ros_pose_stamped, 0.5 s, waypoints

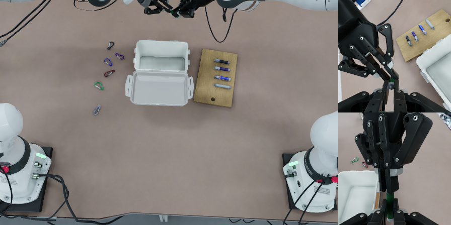R 566 -18 218, -1 71 -70, 100 1 0, 13. L 565 14 241, 5 -68 -73, -77 44 -46, 12. Camera -271 -11 1123, 41 1 -91, 3 -100 1
right_pose: {position: {x: 0.5657, y: -0.0183, z: 0.2177}, orientation: {x: -0.651, y: -0.655, z: -0.270, w: 0.273}}
right_gripper: {position: 0.0127}
left_pose: {position: {x: 0.5645, y: 0.0137, z: 0.2407}, orientation: {x: 0.409, y: -0.837, z: 0.339, w: 0.133}}
left_gripper: {position: 0.0123}

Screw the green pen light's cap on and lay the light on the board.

right_pose: {position: {x: 0.5646, y: -0.0199, z: 0.2124}, orientation: {x: -0.652, y: -0.654, z: -0.268, w: 0.274}}
right_gripper: {position: 0.0005}
left_pose: {position: {x: 0.5644, y: 0.0099, z: 0.2329}, orientation: {x: 0.323, y: -0.874, z: 0.349, w: 0.105}}
left_gripper: {position: 0.0000}
